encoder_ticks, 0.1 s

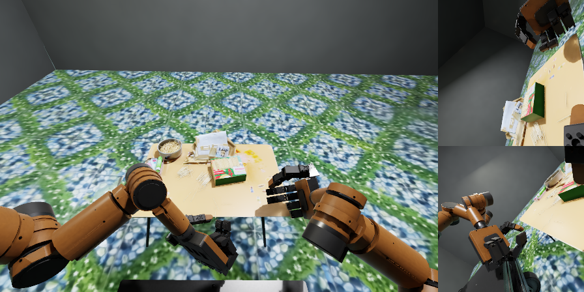R joints 118 -103 53 94 -22 -105 -43, 559 -194 96, 18 97 -13, 4 12 99, 25, tips -97 -80 143, -86 -102 147, -63 -118 143, -37 -90 43, -19 -109 35. L joints -115 -99 -68 86 -32 -89 -22, 459 -9 51, 92 -37 -12, -39 -83 -40, 24, tips -97 80 143, -86 102 144, -63 119 142, -37 90 43, -18 109 35. Torso joints 128. Base. Camera 94 -3 701, 76 -1 -65, 0 -100 2
3388,878,2654,3123,1793,851,1563,25,-97,-80,143,-86,-102,147,-63,-118,143,-37,-90,43,-19,-109,35,745,920,1279,3023,1678,1036,1800,24,-97,80,143,-86,102,144,-63,119,142,-37,90,43,-18,109,35,128,0,0,2048

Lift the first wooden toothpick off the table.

3388,878,2654,3123,1793,851,1563,24,-97,-80,143,-86,-102,147,-63,-119,143,-38,-91,42,-19,-109,34,795,920,1245,3004,1616,1125,1786,24,-97,80,143,-86,102,145,-63,119,142,-37,91,43,-19,109,34,128,0,0,2048
